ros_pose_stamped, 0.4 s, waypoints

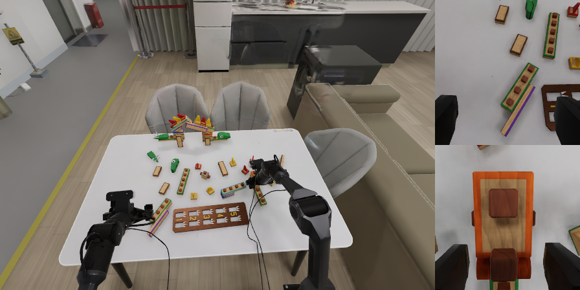R 464 -209 48, 24 5 -97, 21 -98 0, 60. L 270 300 233, 68 3 -73, 2 -100 -2, 80. Camera -68 23 907, 69 -3 -72, -5 -100 0
right_pose: {position: {x: 0.4636, y: -0.2089, z: 0.0481}, orientation: {x: -0.987, y: -0.104, z: -0.122, w: 0.013}}
right_gripper: {position: 0.0599}
left_pose: {position: {x: 0.2698, y: 0.3005, z: 0.2329}, orientation: {x: -0.931, y: -0.007, z: -0.364, w: 0.011}}
left_gripper: {position: 0.0801}

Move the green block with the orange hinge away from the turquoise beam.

right_pose: {position: {x: 0.4708, y: -0.2042, z: 0.0308}, orientation: {x: -0.986, y: -0.106, z: -0.130, w: 0.015}}
right_gripper: {position: 0.0607}
left_pose: {position: {x: 0.2698, y: 0.3005, z: 0.2329}, orientation: {x: -0.931, y: -0.006, z: -0.364, w: 0.011}}
left_gripper: {position: 0.0802}
